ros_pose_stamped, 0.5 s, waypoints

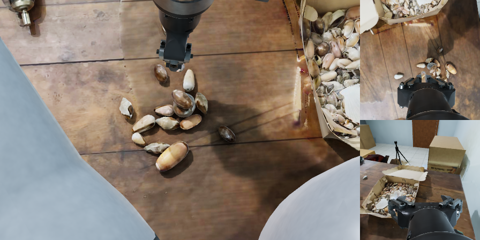R 298 -340 166, 77 20 -60, 27 -96 2, 103. L 362 116 69, -2 -1 -100, -98 21 2, 13. Camera 13 200 850, 32 -10 -94, -9 -99 7
right_pose: {position: {x: 0.2977, y: -0.3403, z: 0.1656}, orientation: {x: -0.887, y: -0.124, z: -0.442, w: 0.052}}
right_gripper: {position: 0.1032}
left_pose: {position: {x: 0.3621, y: 0.1163, z: 0.0692}, orientation: {x: 0.627, y: -0.779, z: -0.001, w: 0.013}}
left_gripper: {position: 0.0129}

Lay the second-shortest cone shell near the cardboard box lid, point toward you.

left_pose: {position: {x: 0.4117, y: 0.0838, z: 0.0706}, orientation: {x: 0.915, y: -0.404, z: 0.002, w: 0.009}}
left_gripper: {position: 0.0068}
